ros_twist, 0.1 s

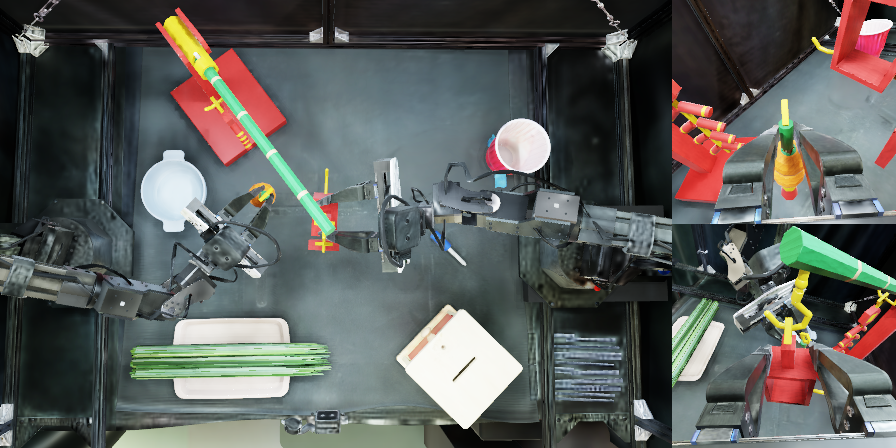R 47 5 302, -4 96 -28, 96 11 25, 35. L 90 101 208, 74 -61 -28, -67 -70 -24, 11. Camera -6 4 1005, 6 -2 -100, 0 -100 2

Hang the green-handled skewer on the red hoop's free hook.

right_twist: {linear: {x: 0.000, y: 0.000, z: 0.000}, angular: {x: 0.00, y: 0.00, z: 0.00}}
right_gripper: {position: 0.000}
left_twist: {linear: {x: 0.000, y: 0.000, z: 0.000}, angular: {x: 0.00, y: 0.00, z: 0.00}}
left_gripper: {position: 0.000}
